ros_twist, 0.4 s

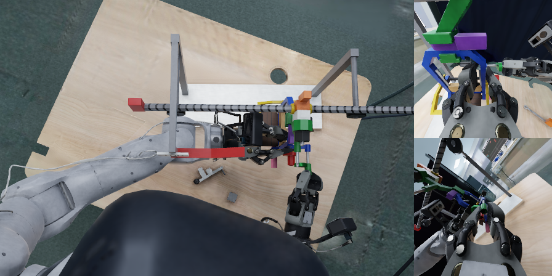R 335 -178 180, 98 17 11, 20 -59 -78, 14. L 379 -112 199, 35 -94 0, -94 -35 -1, 15. Camera 193 9 1092, 15 6 -99, 37 -93 0

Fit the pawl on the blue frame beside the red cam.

right_twist: {linear: {x: 0.034, y: 0.012, z: -0.003}, angular: {x: 0.00, y: -0.02, z: 0.00}}
right_gripper: {position: 0.000}
left_twist: {linear: {x: 0.001, y: 0.000, z: 0.000}, angular: {x: 0.00, y: 0.00, z: 0.00}}
left_gripper: {position: 0.000}
